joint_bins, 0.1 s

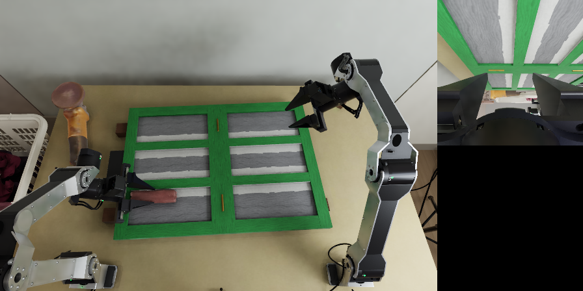R joints 2 129 120 -83 -46 -93, 428 -211 153, -4 70 -71, -100 -5 0, 60. L joints 4 85 36 -39 55 88, 208 208 70, 3 -82 -57, 100 4 0, 38. Camera -1 15 810, 45 -1 -89, 0 -100 1

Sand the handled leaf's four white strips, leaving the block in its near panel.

128 128 128 128 128 128 175 128 128 128 128 128 128 180
